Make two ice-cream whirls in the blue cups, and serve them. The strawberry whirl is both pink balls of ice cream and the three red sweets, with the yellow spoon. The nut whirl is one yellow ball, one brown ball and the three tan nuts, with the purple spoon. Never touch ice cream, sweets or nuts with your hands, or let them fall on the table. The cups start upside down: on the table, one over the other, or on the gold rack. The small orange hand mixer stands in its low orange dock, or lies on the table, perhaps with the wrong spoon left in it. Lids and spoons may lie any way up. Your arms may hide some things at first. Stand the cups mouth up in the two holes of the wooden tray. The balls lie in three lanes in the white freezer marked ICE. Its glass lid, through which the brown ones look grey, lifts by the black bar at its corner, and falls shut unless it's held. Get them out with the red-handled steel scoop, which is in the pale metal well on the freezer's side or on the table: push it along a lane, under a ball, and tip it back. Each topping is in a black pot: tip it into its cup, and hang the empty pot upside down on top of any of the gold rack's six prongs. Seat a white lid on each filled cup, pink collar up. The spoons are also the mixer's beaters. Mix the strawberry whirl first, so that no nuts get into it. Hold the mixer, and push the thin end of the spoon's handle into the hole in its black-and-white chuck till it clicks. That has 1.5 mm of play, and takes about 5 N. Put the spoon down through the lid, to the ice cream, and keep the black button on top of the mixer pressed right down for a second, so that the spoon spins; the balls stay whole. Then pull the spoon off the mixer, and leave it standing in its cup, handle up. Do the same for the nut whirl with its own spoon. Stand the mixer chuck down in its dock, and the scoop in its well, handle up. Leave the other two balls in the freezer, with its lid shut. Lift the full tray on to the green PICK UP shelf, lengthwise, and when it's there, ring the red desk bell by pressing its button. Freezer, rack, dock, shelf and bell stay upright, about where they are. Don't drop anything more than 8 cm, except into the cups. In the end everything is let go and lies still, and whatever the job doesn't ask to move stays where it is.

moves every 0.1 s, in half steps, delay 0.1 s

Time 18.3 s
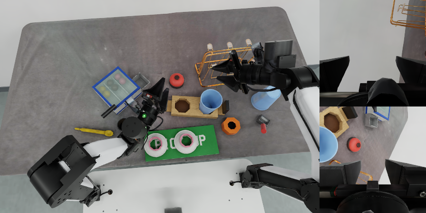C570 R545643329429558540453419535046 L505650324549485586519598507087

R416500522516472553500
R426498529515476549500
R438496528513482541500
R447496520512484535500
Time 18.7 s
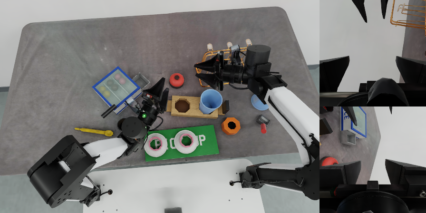C570 R530647334410530531477406524046 L505650324549485586518598507087

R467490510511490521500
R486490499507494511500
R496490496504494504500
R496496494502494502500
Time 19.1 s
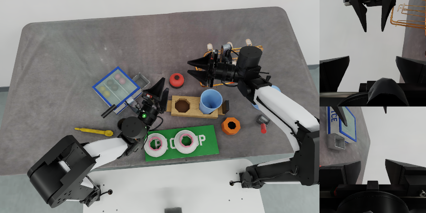C570 R525647337406519529487403520046 L505650324549485586518598507087

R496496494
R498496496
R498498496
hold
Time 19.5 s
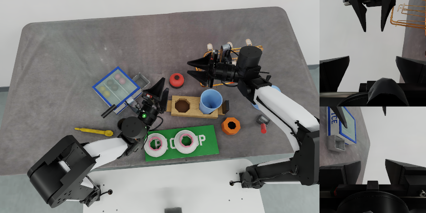C570 R525647337405518527487403520046 L505650324549485586518598507087

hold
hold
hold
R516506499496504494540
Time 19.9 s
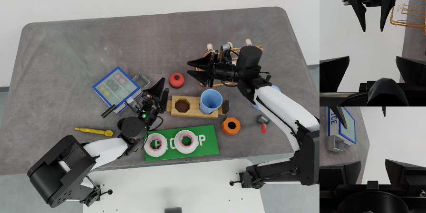C570 R525646336405518527487403519046 L505650324549485586518598507087

R534510496491506487540
R563518494484512475525
R579526491480514467506
R595536486475516458500
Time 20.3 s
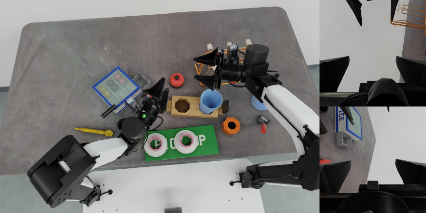C570 R533648336409528530479406525084 L505650324549485586518598507087

R605542483471518452500
R618546478469518448500
R626548472468520446500
R630548471466520444500
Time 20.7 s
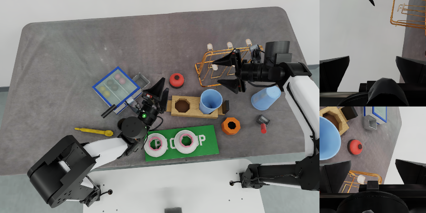C570 R554653334426558533457420543085 L505650324549485586518598507087

R630546471464520443500
R630544471464520445500
R632544469464520445500
R632540469464520443500
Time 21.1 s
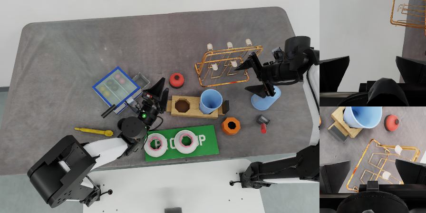C570 R578659331455585527442449564085 L505650324549485586518598507087

R632538471464522443500
R624534470465522448500
R618530470467520450500
R590522476474516462500
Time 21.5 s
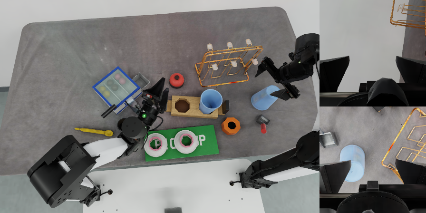C570 R601665328489599513439483578085 L505650324549485586518598507087

R565514480482512473500
R533506484489508485500
R515500487492504493500
R505500490494504498500
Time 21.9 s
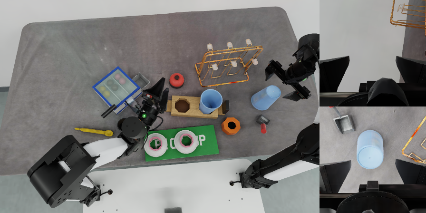C570 R611667326504600505442498582085 L505650324549485586518598507087

R505500490496504498500
R505500490496504498500
R503500490496502498500
R503500490
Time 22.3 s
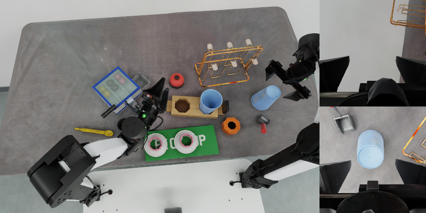C570 R611667326505600504443499582085 L505650324549485586518598507087

R502500494
R500500496
hold
hold
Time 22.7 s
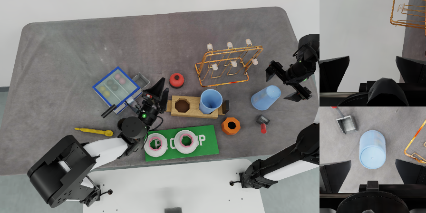C570 R612667325505600503443500582085 L505650324549485586518598507087

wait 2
R500516500 L514506501498506498500
R502530502 L528512504496512498500
R504542506 L536514504494518496500
R505546508 L538514505494518496500
R505546508 L522510501496512498500
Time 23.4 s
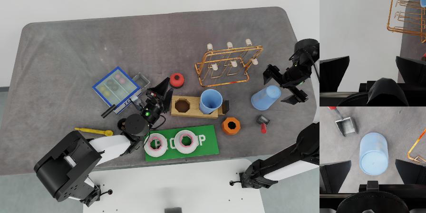C570 R611673324505600502443501582085 L510652325555486582520598504087

R505542510 L508506499498506498500
R503524508502500498461
R504510506502500498461
R504502504500500500475
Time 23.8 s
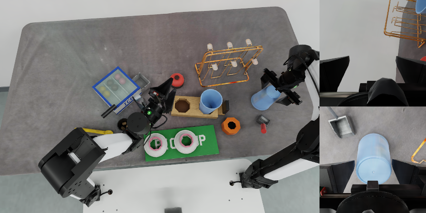C570 R612679325505600502444501583068 L512654325558487580520598502087

R502502504500500500482
R502502504500500500482
R502502504502500500482
R500476502
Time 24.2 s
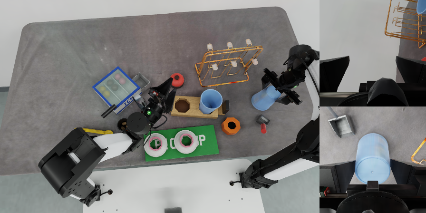C570 R612679325505600502444501583064 L512653325558486580521598502087

R500450502504500502490
R480426499519500521490
R458416491533500540490
R444414492543498553490
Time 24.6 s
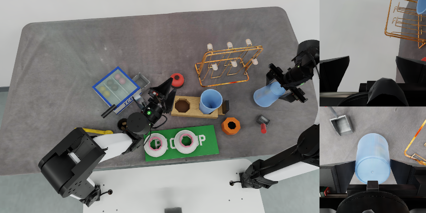C570 R611670325499599510445491583064 L512653325558486580521598502087

R440418494546496555490
R432428501546496557490
R425430511548496555490
R408434524553488554490
